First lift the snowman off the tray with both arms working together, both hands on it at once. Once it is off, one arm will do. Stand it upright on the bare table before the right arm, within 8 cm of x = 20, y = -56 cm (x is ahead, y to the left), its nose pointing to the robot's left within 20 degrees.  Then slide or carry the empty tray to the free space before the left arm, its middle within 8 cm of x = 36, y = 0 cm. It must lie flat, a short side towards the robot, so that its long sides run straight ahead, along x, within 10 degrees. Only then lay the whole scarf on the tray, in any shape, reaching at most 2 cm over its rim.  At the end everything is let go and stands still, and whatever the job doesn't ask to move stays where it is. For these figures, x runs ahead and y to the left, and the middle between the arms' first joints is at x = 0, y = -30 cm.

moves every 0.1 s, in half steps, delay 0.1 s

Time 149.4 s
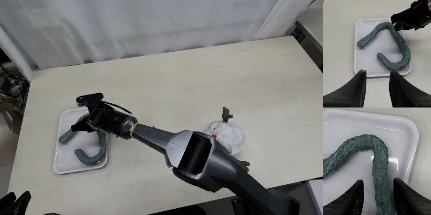C562 R441642314459586530586526543032 L422604252493565576600503507026

R618406507522486501500
R627422505524484502500
R632440495526484502500
R634450485526482500500
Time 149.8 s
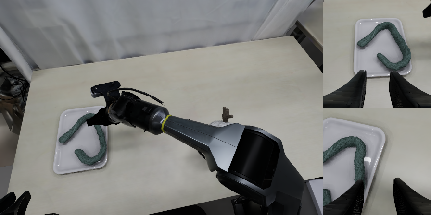C562 R462628314457584534583522550032 L422604252493565576600503507026

R614464482524484502500
R592474481520486501500
R552484488516490502500
R523490493510492501500
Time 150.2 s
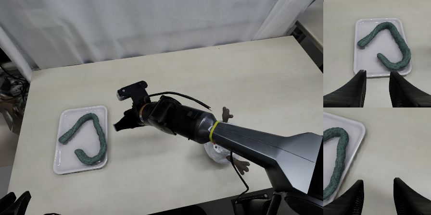C562 R479623311455580539580517557032 L422604252493565576600503507026

R504494499508494501500
R500494500506496501500
R500496500
R500496500
